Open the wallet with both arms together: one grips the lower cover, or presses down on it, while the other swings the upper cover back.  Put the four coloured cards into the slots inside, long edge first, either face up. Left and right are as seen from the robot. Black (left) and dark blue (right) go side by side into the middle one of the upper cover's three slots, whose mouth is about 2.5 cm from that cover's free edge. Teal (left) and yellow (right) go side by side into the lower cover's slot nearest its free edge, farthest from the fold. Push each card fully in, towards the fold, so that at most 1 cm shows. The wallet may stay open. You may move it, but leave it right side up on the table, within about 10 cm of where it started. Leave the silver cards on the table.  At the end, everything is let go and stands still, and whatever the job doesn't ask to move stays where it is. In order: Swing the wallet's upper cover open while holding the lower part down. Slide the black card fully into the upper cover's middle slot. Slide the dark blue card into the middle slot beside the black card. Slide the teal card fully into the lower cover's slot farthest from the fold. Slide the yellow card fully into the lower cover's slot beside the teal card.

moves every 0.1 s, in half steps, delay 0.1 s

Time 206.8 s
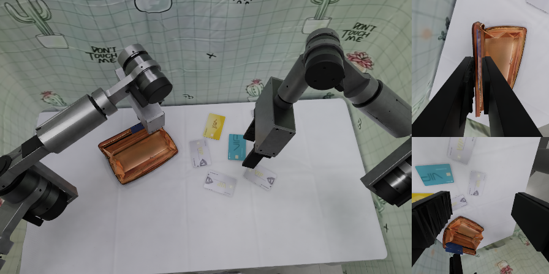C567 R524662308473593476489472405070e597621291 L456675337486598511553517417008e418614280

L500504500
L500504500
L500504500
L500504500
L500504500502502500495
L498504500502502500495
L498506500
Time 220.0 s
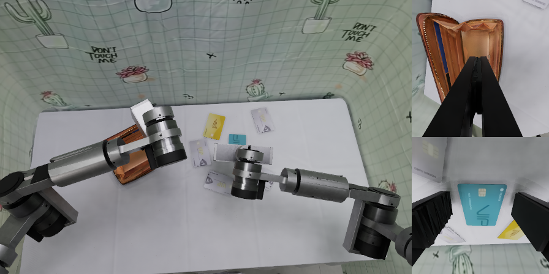C567 R522705323502594535400499508070e587647275 L463680321480595522551529419000e416625276

Re504492508
hold
hold
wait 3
R496504502
R494508504
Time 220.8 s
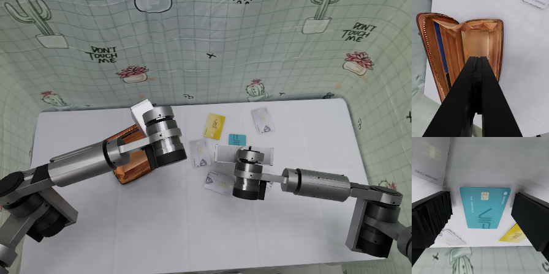C567 R523706323503594534400500508070e587646275 L463680321480595522551529419000e416625276

R498504502
hold
R500500500500500500495
R500500500500500500495
R500500500500500500491
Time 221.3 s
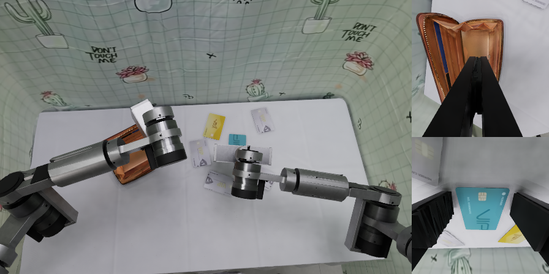C567 R522707323503594534400500508066e587646275 L463680321480595522551529419000e416625276

R500500500500500500491
R500500500500500500491
R500500500500500500491
R500500500500500500491
R500500500500500500491
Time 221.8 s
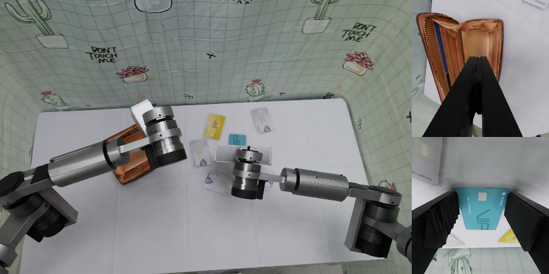C567 R522707323503594534400500508053e587646275 L463680321480595522551529419000e416625276

R500500500500500500495
R500500500500500500495
R500488500500500500495
R500476500500500500505
R498472500
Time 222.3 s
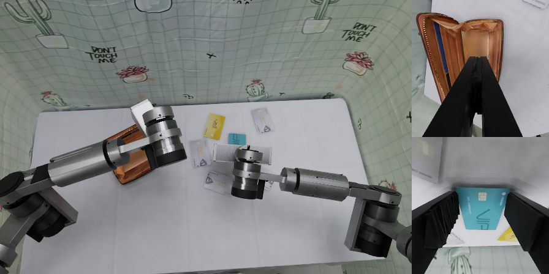C567 R522705323502594535400500507053e587645276 L463680321480595522551529419000e416625276

R498472500
R500472502
R500472502
R498472500
R498478500
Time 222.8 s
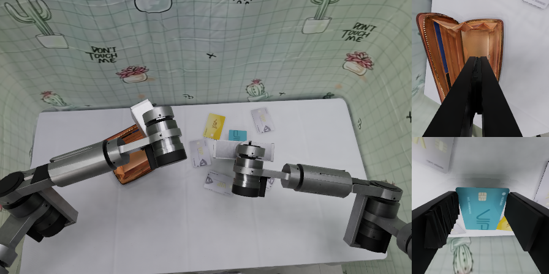C567 R522697323503594535400500508053e586643277 L463680321480595522551529419000e416625276

R498490502
hold
hold
hold
R500500500500498500500e502500500
R502500498498494498500e502498502
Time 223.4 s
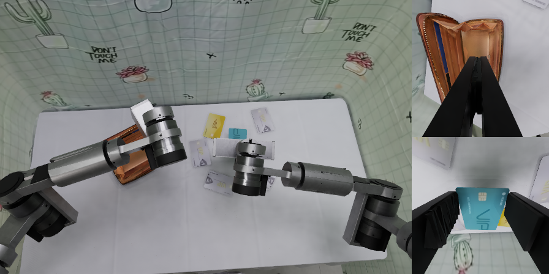C567 R522696323502594535400500507053e586642278 L463680321480595522551529419000e416625276

R504498496494488496500e502496504
R504498496490484496500e504492506
R504496494488480495500e506490508
R504494492488474495500e507490510
R504492492486470497500e507488510
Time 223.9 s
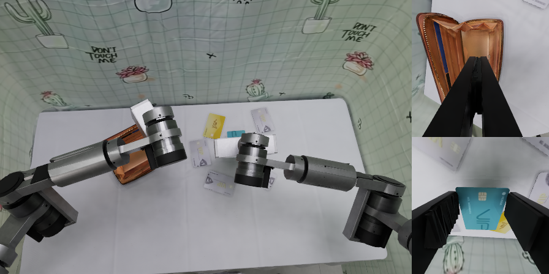C567 R522695321501596528400504491053e586641279 L463680321480595522551529419000e416625276

R504488490484468497500e507486512
R503486488484464497500e507482512
R501482488484460501500e509482512
R499480486484460503500e509482512
R499476486484458505500e509480512
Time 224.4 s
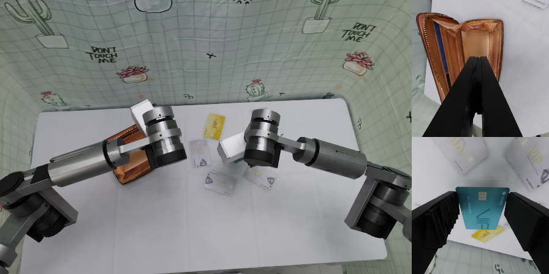C567 R523691317495599510412500453053e589636283 L463680321480595522551529419000e416625276

R497472484486456507500e509480512
R495468484488456509500e509480512
R493466484487456511500e507480512
R491464484487456513500e507480512
R491462484489458515500e507480510
